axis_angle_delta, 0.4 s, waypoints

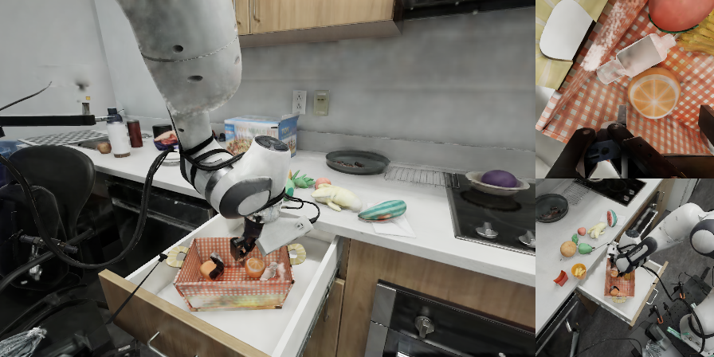R 535 109 111, 7 28 -96, -99 11 -4, 69. Camera 169 -334 556, 64 67 -36, 72 -69 -1

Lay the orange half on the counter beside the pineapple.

position: 0.3 -0.2 -2.2; rotation: 0.14 -0.68 0.72 1.3; gripper: 6.8
